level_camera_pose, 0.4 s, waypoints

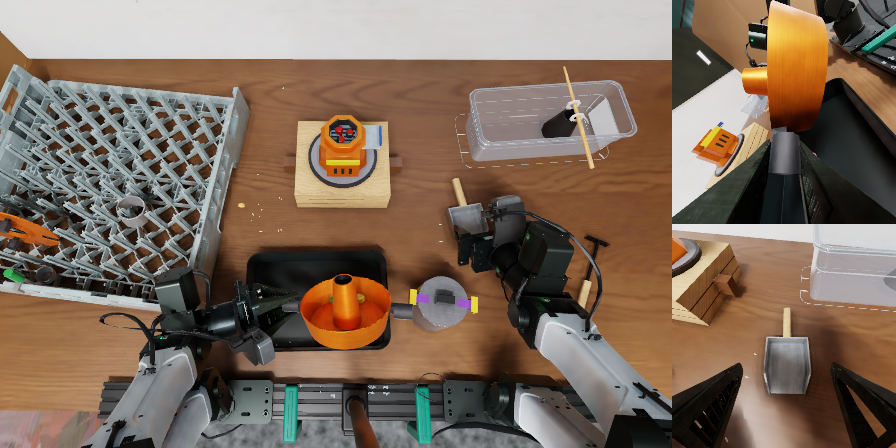R 273 720 247, -15 62 77, 98 0 19, 89. L -77 686 98, 95 14 27, 10 70 -71, 24. Camera 789, 0 94 33, 100 0 0
R568680312485562577598500519089 L481671275595514527510570429024

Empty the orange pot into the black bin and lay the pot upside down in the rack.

R568680312485562577598500519090 L481672274595514527510570429000
